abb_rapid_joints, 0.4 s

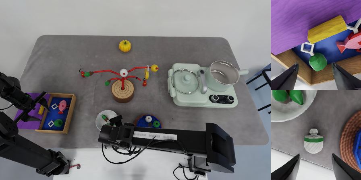R joints 75 103 73 -53 9 55, 116 26 66, 19 6 -98, 36 -93 2, 46. L joints 33 103 75 -79 10 -25, 220 414 80, -19 -30 -93, 86 -51 -1, 46. Camera 0 6 770, 46 -4 -89, -1 -100 4
T_ROB_R: MoveAbsJ [75.5,102.8,72.7,-52.6,9.0,54.5], vmax, fine, tool0;
T_ROB_R: g_MoveTo 46.0;
T_ROB_L: MoveAbsJ [33.1,102.8,74.7,-79.3,10.2,-24.9], vmax, fine, tool0;
T_ROB_L: g_MoveTo 46.2;

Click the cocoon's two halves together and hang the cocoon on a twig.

T_ROB_R: g_MoveTo 46.2;
T_ROB_L: MoveAbsJ [33.0,107.4,72.8,-81.5,14.7,-54.8], vmax, fine, tool0;
T_ROB_L: g_MoveTo 46.5;
